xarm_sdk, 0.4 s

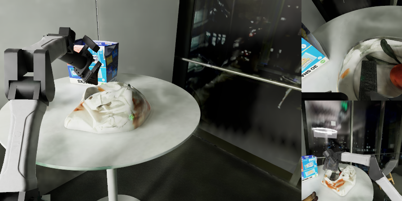R 552 217 131, 80 -20 -57, -42 -86 -28, 74. Camera -141 -349 442, 84 34 -43, 39 -92 5
arm.set_servo_cartesian([551.8, 217.4, 130.9, -153.7, -50.9, -46.7])
arm.set_gripper_position(850)

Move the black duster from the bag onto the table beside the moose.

arm.set_servo_cartesian([567.1, 204.7, 117.4, -153.4, -51.0, -50.9])
